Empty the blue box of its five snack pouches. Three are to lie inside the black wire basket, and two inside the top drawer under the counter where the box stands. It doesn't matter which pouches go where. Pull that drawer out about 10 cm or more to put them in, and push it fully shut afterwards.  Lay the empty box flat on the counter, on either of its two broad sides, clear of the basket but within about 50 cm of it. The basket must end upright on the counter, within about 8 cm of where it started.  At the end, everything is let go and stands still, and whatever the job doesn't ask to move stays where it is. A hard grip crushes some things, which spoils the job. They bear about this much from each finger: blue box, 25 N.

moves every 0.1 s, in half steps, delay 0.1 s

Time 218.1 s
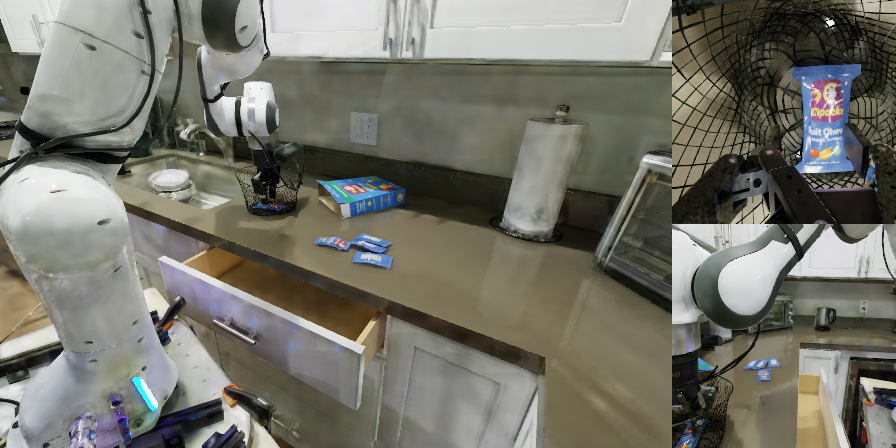C526 R447601496502600503470504405049e444478389

R500346491
R512334473
R524342456
R551384423499498503507
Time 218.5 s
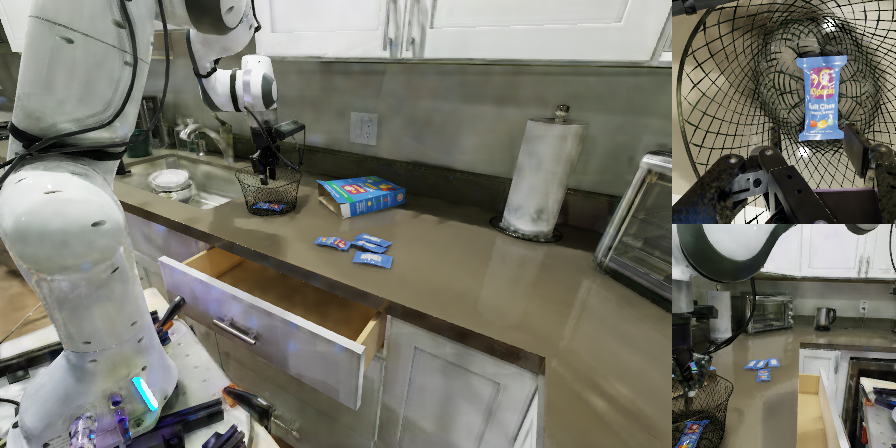C526 R450577496503600504469505405050e439472381

R571424399497498503507
R594468371495500504512
R607496352495500504506
R611518344497500503511
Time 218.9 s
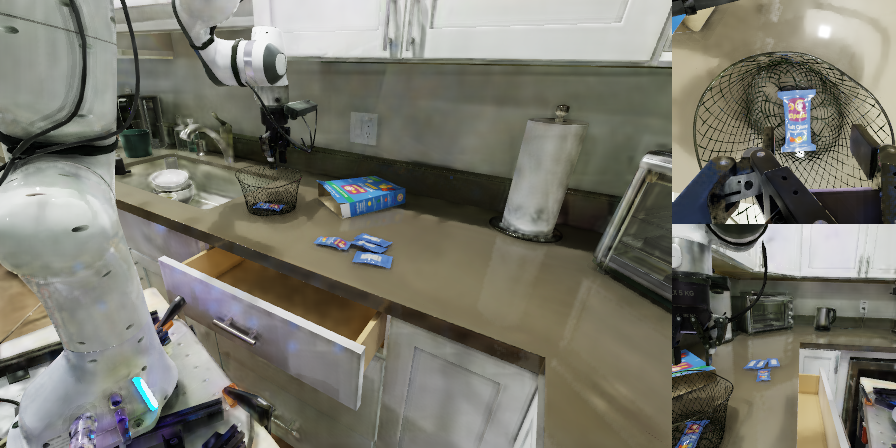C526 R462571484502600502469502405063e434466373

R612528343499500503506
R609542351
R605556357502502499500
R601570366
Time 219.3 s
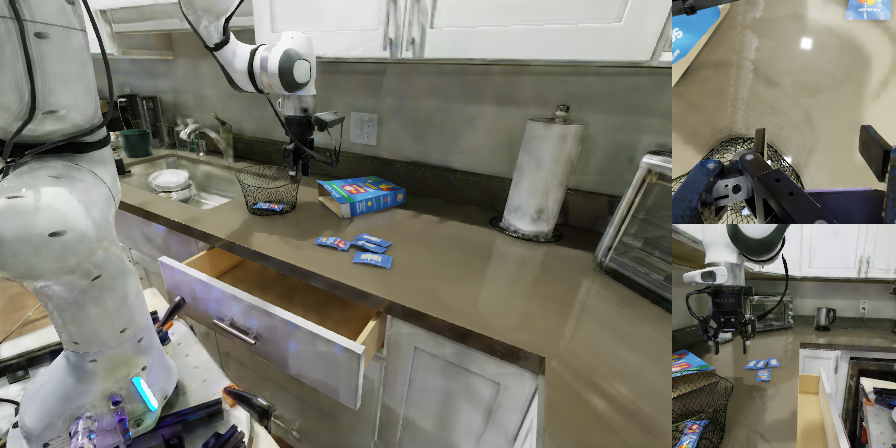C526 R480577463500600498468499405069e432463366

R597580372
R588588382
R583590391
R561580421
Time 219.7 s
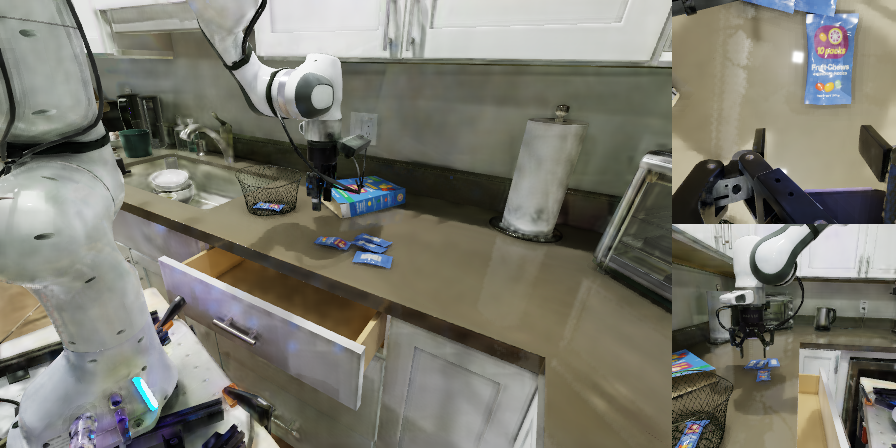C526 R495589444500600498466498406069e434463363

R545570448
R524546474
R511526491
R505512498
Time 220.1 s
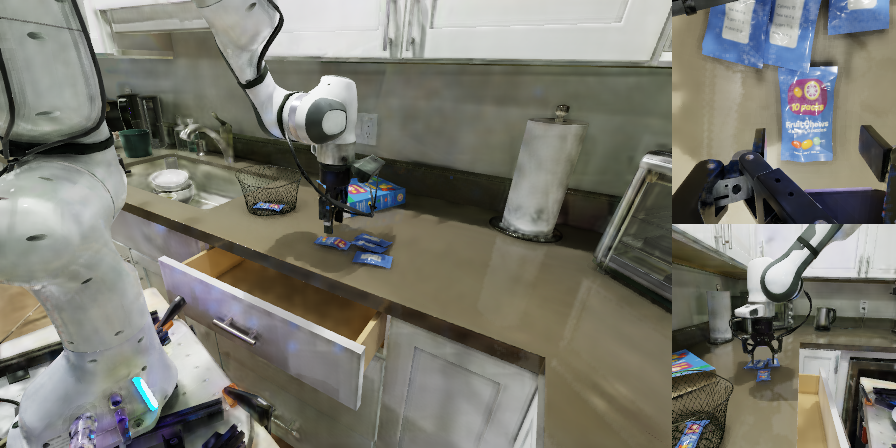C526 R500597438499600499466498406069e438464363

R505506498
R505504498
R505504496
R502504495
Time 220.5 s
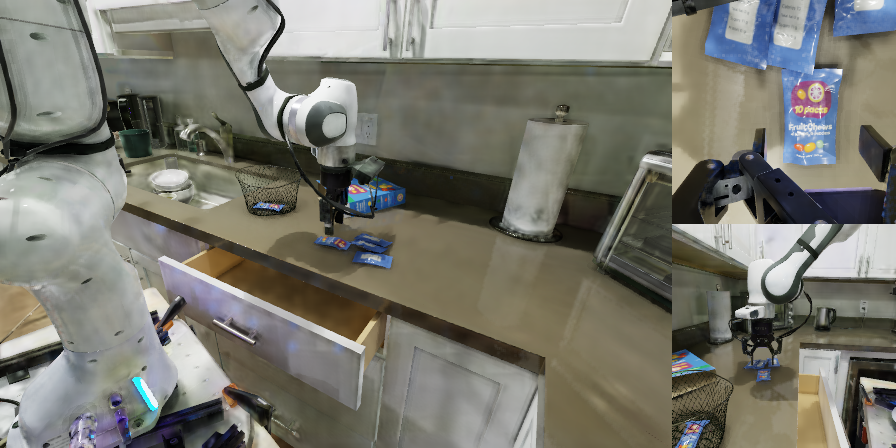C526 R500597438500600500467500406069e439464363

R502502495
hold
hold
R498498501
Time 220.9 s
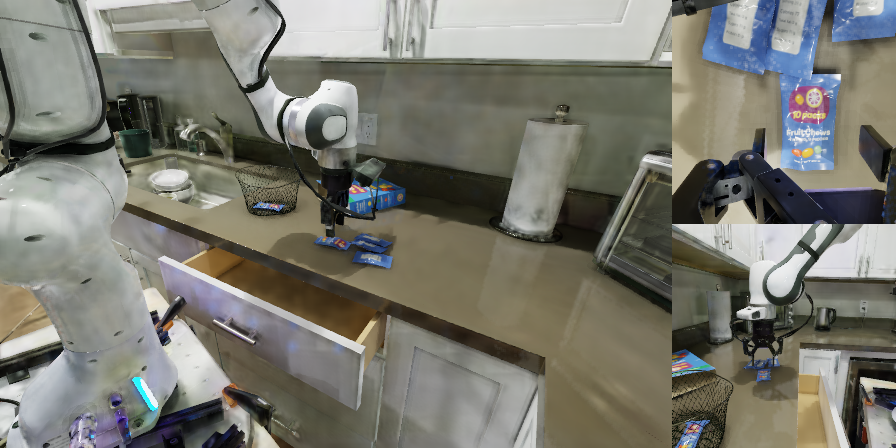C526 R501598437501600500467501405069e439464363

R497498503
R498498501
hold
hold
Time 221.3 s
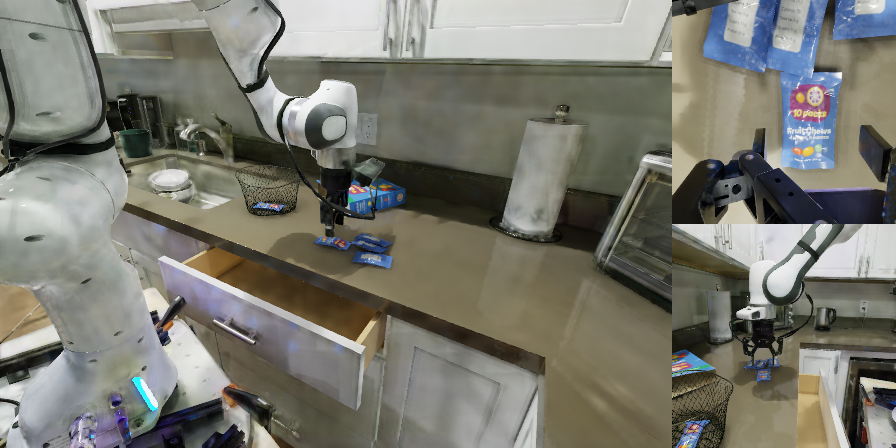C526 R501598437501600501468501405069e439465363

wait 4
R498518501
R498540501
R497554499
R498564501
R502554504
R504540505
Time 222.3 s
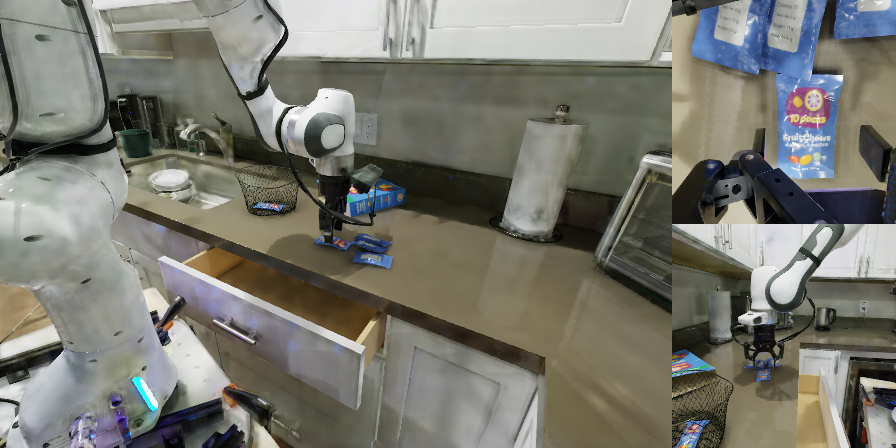C526 R500603437501600501469501405069e441465364

R505526507499504503460
R505516507498504501460
R506512508498504501460
R506510508500504500460
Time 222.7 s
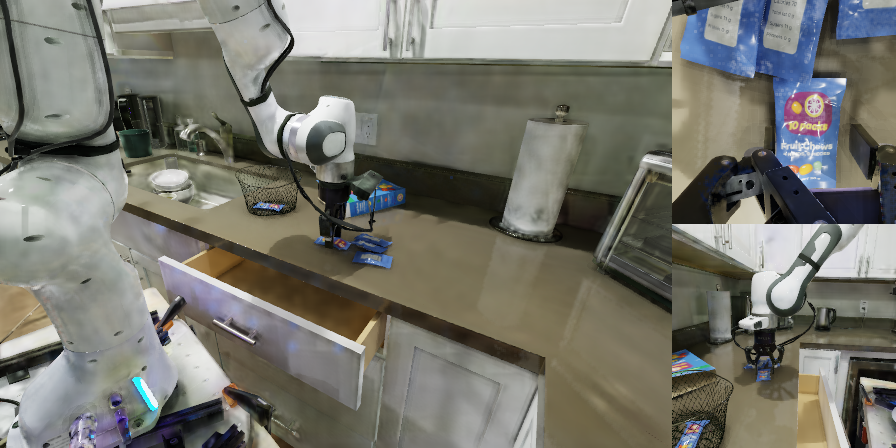C526 R500605437501600501468501405042e443466364

R504510509500504500460
R502512505499502503463
R487502506499500503473
R473488508497500503476
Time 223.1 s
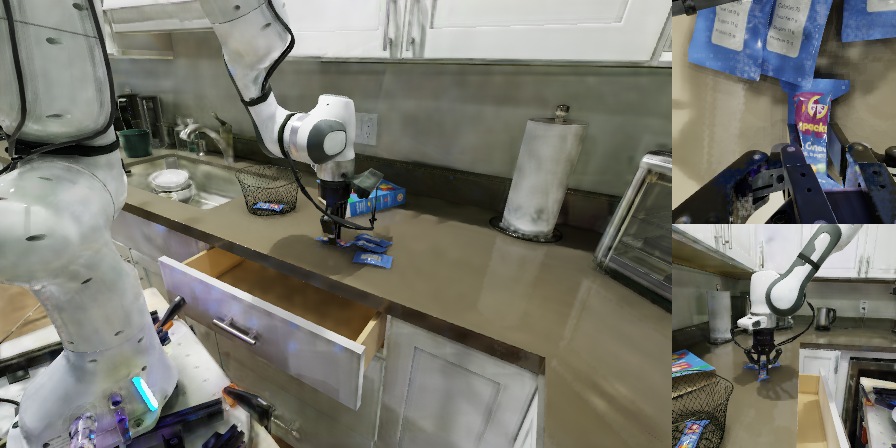C526 R501604438502600501467502406022e443466365

R463458510497500503478
R454428509498500505481
R453416508498500505481
R457414501497500503485
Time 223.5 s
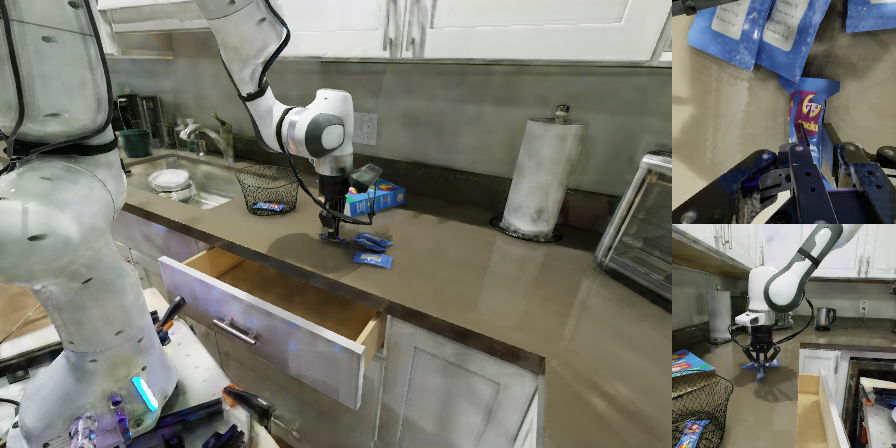C526 R499599440501600501466502406011e440465364

R465434496497498503490
R474454492497496503494
R480470489500496504494
R480480489500496504494
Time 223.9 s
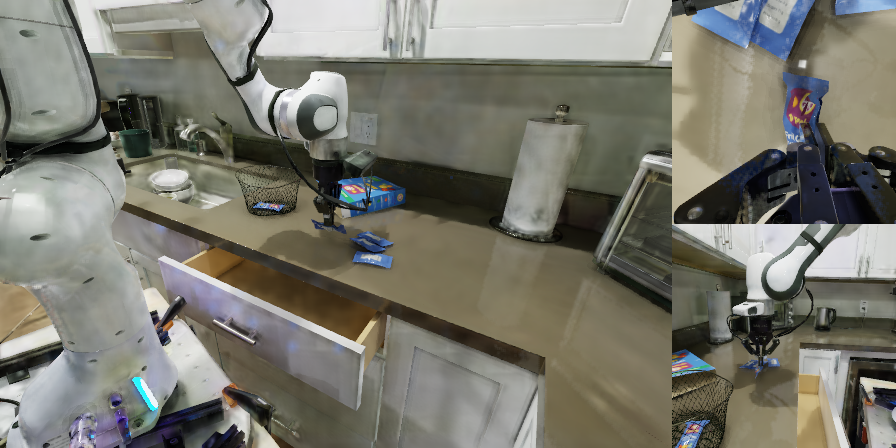C526 R497593441502600500465501406006e434463363

R481482491500496504494
R483482490500496504494
R484482489
R490486491
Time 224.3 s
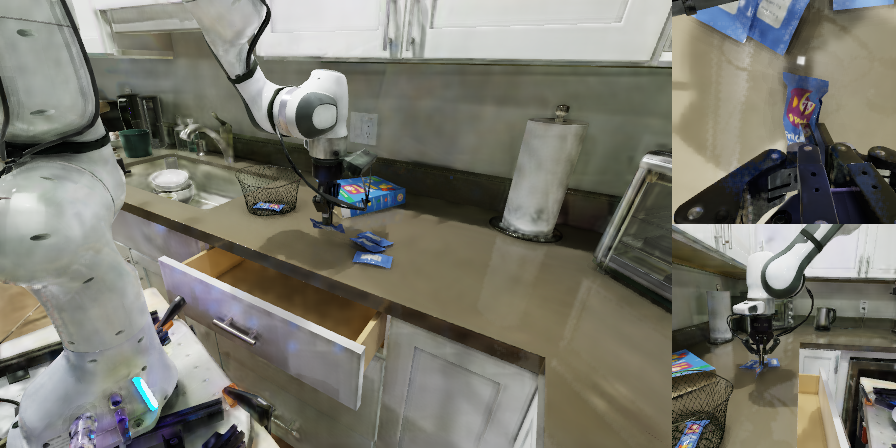C526 R495592441500600500466501406006e433463362

R492492492
R497498493
R500502496
R503504497
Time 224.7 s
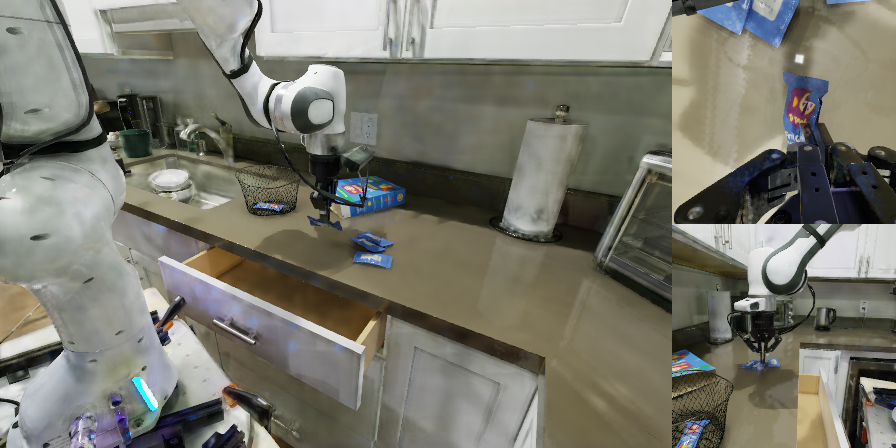C526 R494591440500600500467500406006e431462362

R504504500
R503502503
R503502503
R502502505
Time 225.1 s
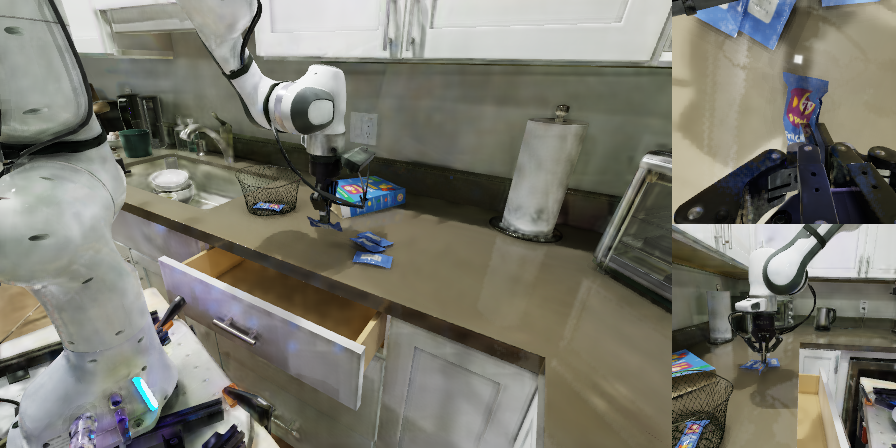C526 R494591439500600500467500406006e431462362

R502502505
R502502505
R502502505
R502502505
R502526505
R502552505
R502570505
R503582503
R505564502499502498540
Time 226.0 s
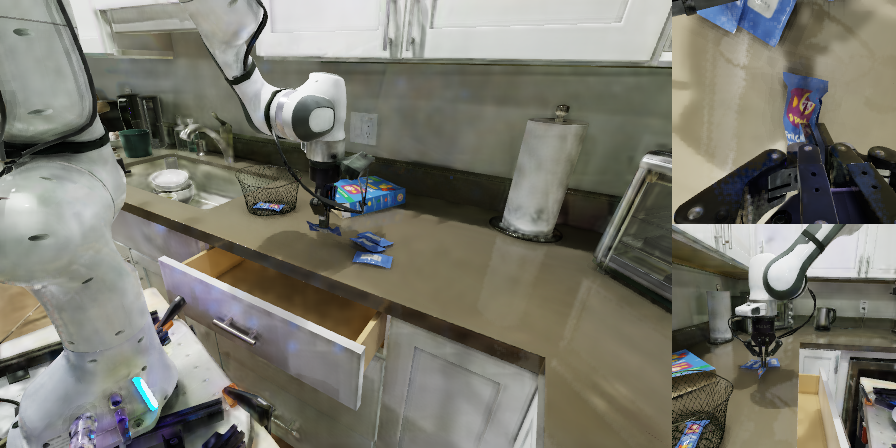C526 R493598439499600501468500405007e435463363

R507542501499504498540
R509524500498504496540
R510514502500502496540
R510492502499502494540
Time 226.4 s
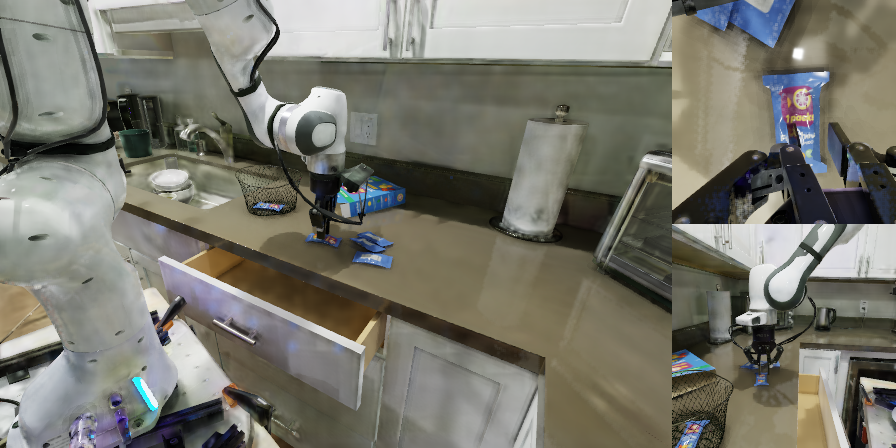C526 R493602439498600501468500405035e438464364

R510472502499502494533
R507462501498502496524
R506452499498502496515
R500460496497502497506
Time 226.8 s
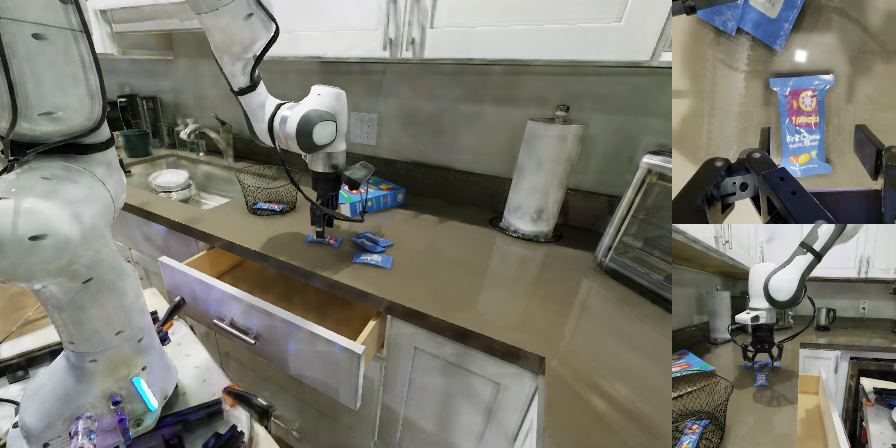C526 R495599440500600502468501405068e437464364

R495470493
R492480492
R490486493
R489490494
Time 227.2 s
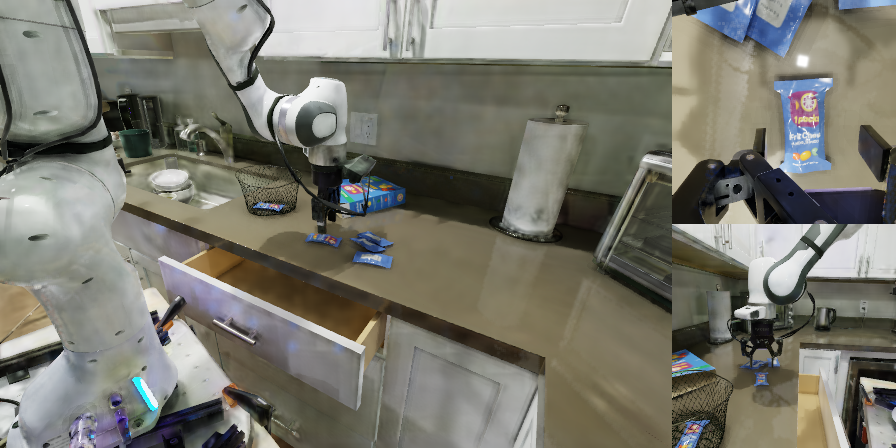C526 R496597440501600501468501405068e435463363

R492490497
R493492499
R496494502
R496498502
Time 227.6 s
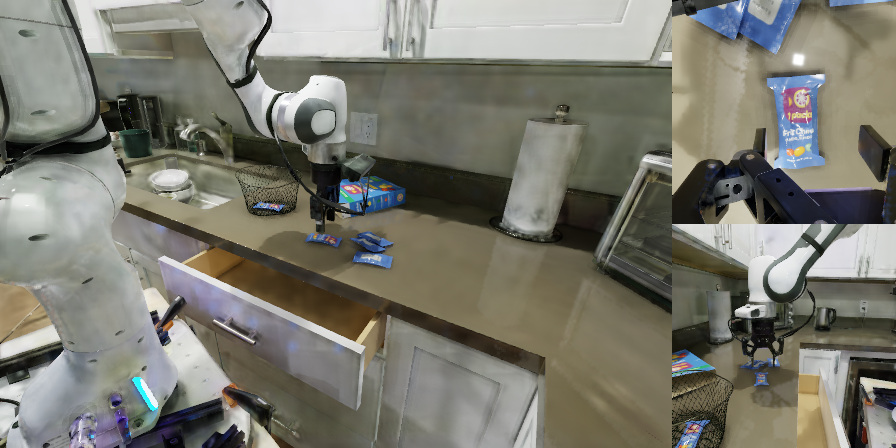C526 R495595439500600500467500406068e434463363

hold
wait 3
R501526506500496500500
R499550513500492500500
R499570513500492500500
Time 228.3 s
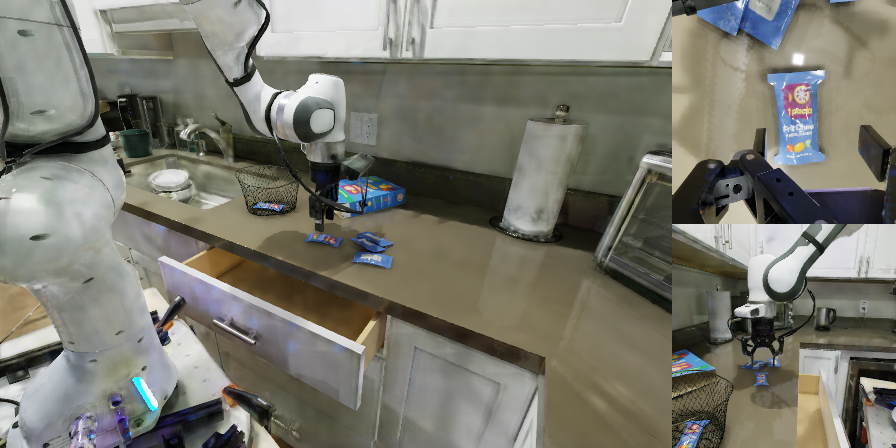C526 R493597440500600499469499405068e436464364

R506584513502492499500
R509570511
R511552510
R511532510503498497460
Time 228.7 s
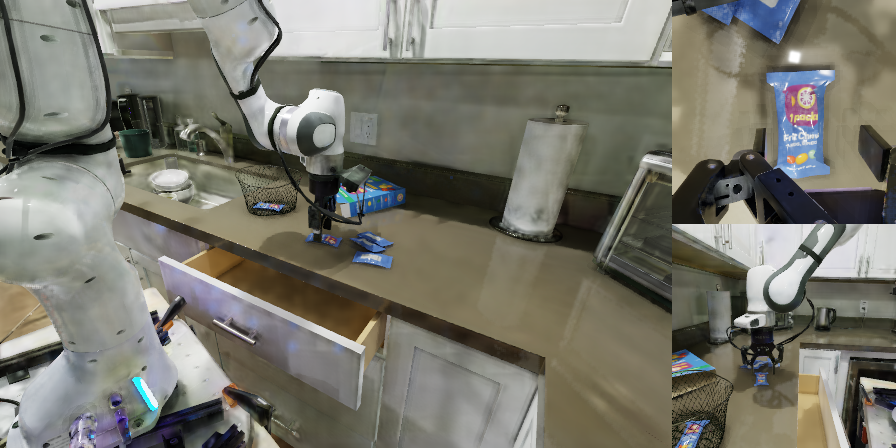C526 R493605440498600499470498405067e440465365

R512518512503498497460
R510512513504498494460
R510512513504498494460
R509512509503498497460
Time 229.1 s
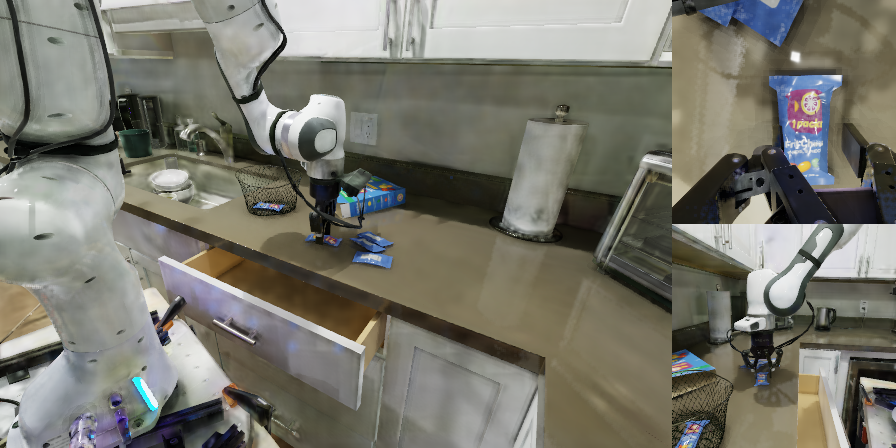C526 R494605441500600500470500404036e441466366

R504514505502498499464
R502496499500500500473
R499478498501500502477
R497450497499500503480
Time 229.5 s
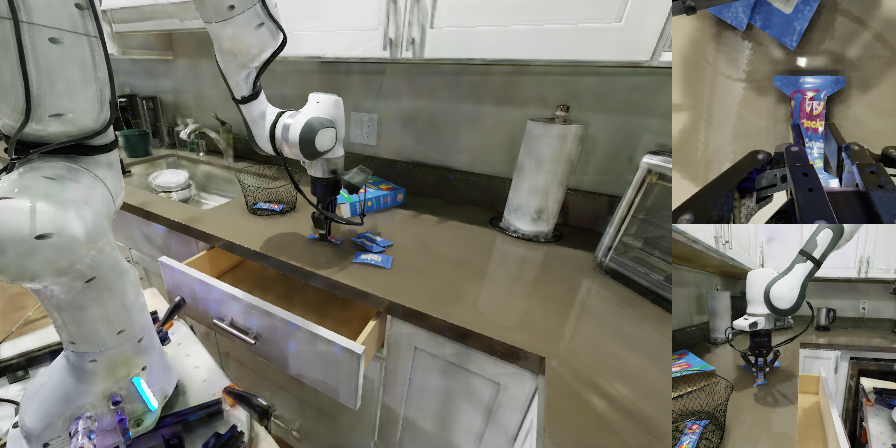C526 R495604442501600501471501404017e441466366

R495424493499500503483
R490420491498500505493
R489418490
R486438489
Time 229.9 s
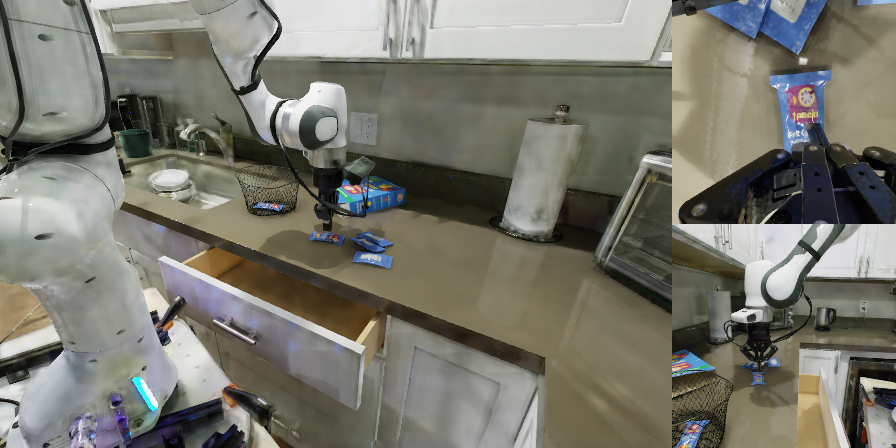C526 R496596443502600501469501405000e438464364

R484458488
R484474488498496505500
R484482488498496505500
R484484488498496505500
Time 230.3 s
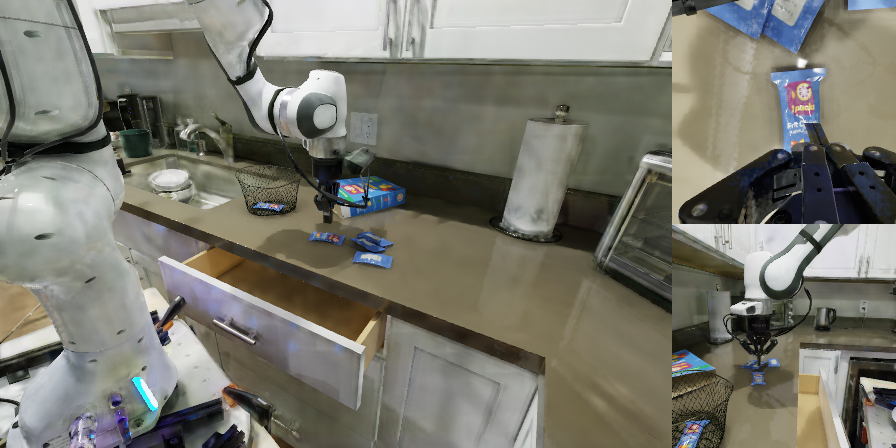C526 R496593443502600501469501405000e434463363

R484484488500496504500
R487484490
R493486490
R498492490
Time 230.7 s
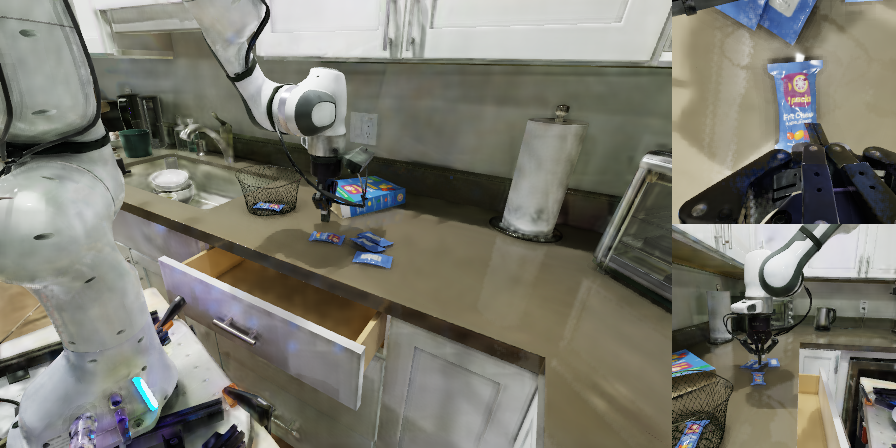C526 R494591442500600500471500404000e433463363

R498498490
R498504495
R498504496
hold
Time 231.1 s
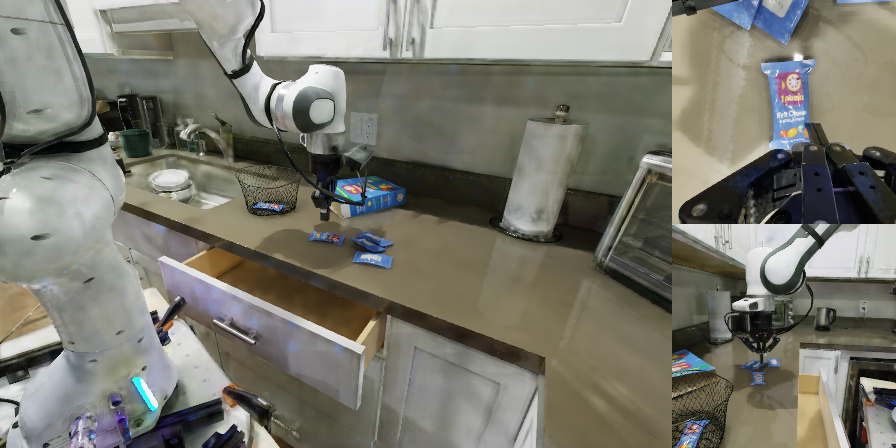C526 R494591441500600500471500404000e432462362

R502502504
R502500504
R502500505
R502500505
R502500505
R502500505
R502500505
R502500505
R502500504
hold
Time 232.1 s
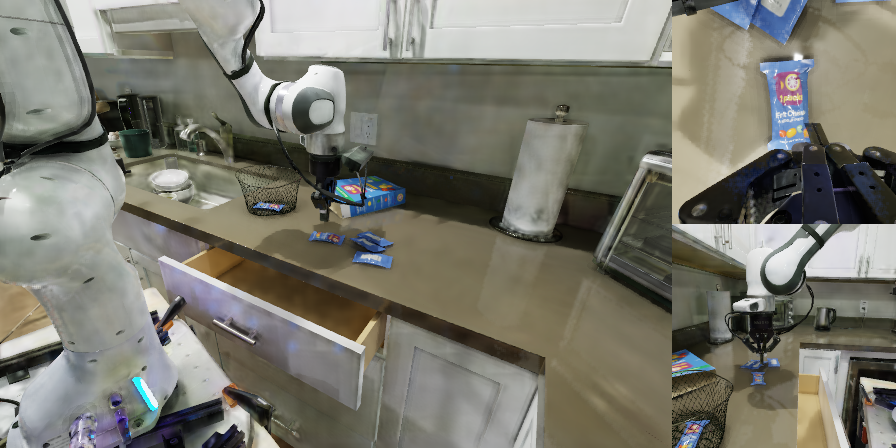C526 R494591441500600500471500404000e432462362

hold
hold
hold
R504516505500498500540
R506530508498496501540
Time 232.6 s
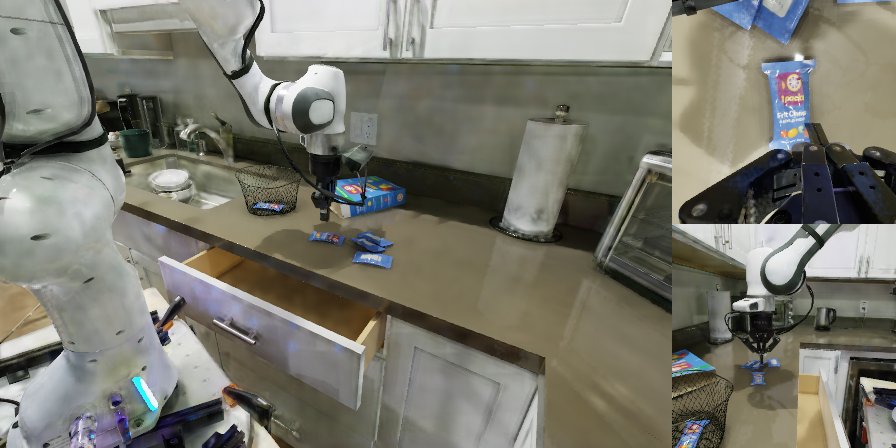C526 R494591441501600501471501404003e432463362

R509544511498494501540
R511556515498492501540
R514566516498492501540
R515570515498494501538
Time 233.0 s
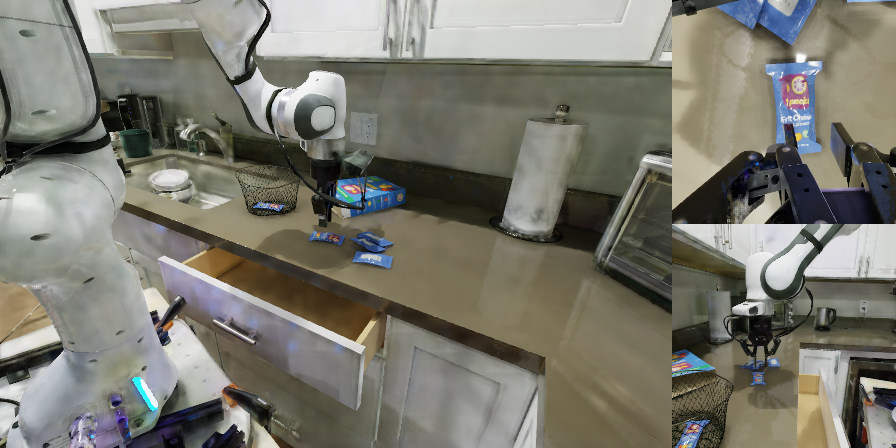C526 R494596442500600501474501404039e436464364

R515574513498496501529
R514574511497500499520
R511558510497500499511
R509540511
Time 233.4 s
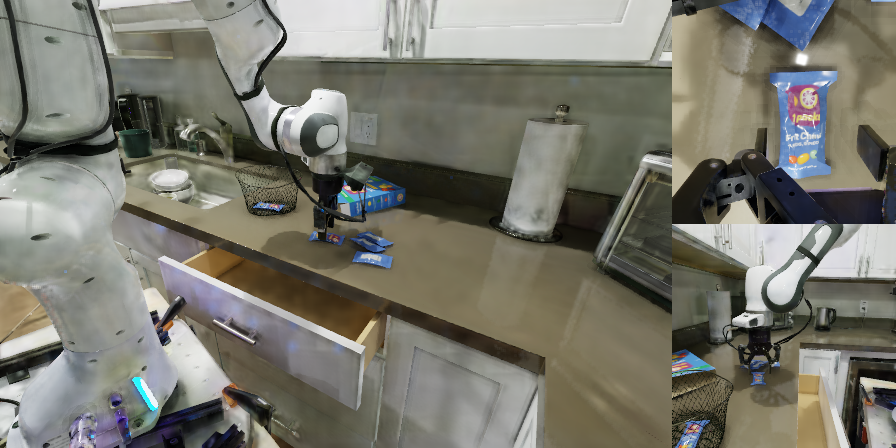C526 R495605443499600501476501403069e442466366

R509524509497500499460
R510514509497502499460
R510510509497502497460
R510510507497502497460
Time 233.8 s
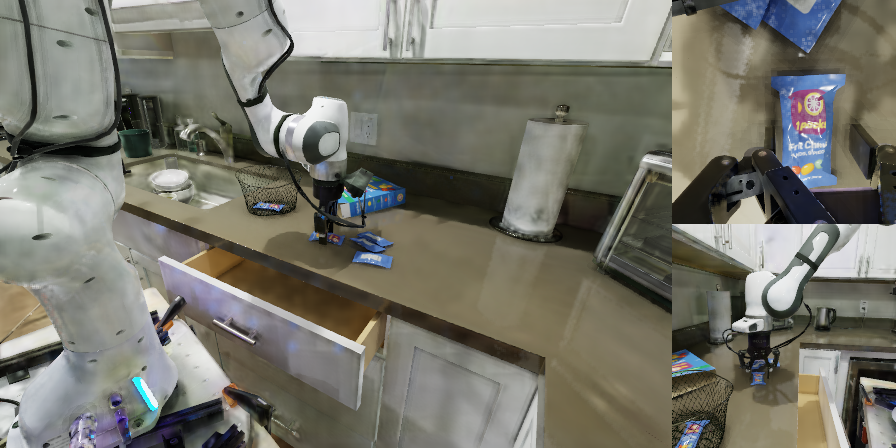C526 R495606443499600501475501403046e444467367

R505510507497500499460
R503510503498500501463
R502492499498500501473
R499472498498500501474
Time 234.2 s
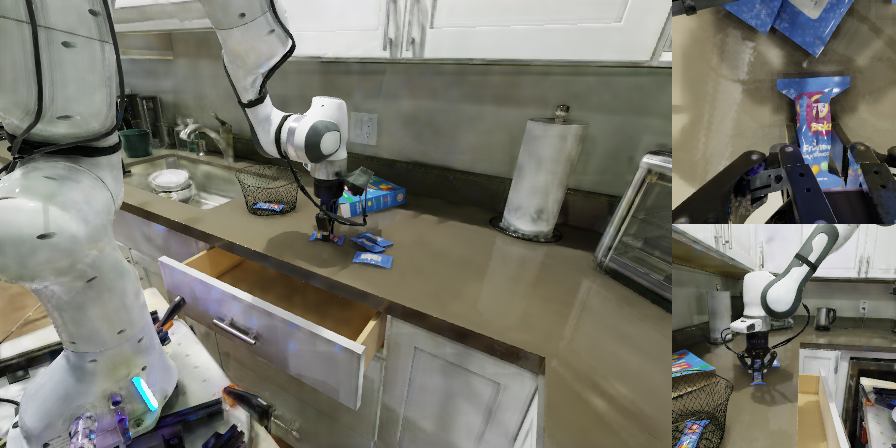C526 R496606444501600501475501403027e444467367

R498438496498500501474
R498406495
R492400492
R488404488
